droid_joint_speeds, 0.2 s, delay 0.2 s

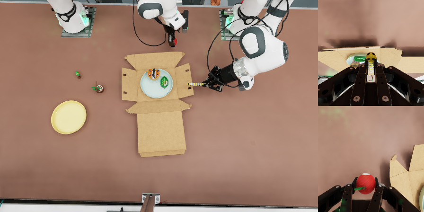R joints 46 35 29 -116 -33 154 13, 146 99 51, 3 18 -98, 100 -8 1, 48. L joints -8 9 -12 -138 -64 143 -56, 449 251 122, -1 -60 -80, 100 -1 -1, 13. Camera 838 29 927, -32 -1 -95, -2 100 0

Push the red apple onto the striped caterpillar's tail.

[-0.26, -0.06, 0.05, 0.00, 0.12, -0.06, -0.34, 0.63, 0.00, 0.00, 0.00, 0.00, 0.00, 0.00, 0.00, 1.00]
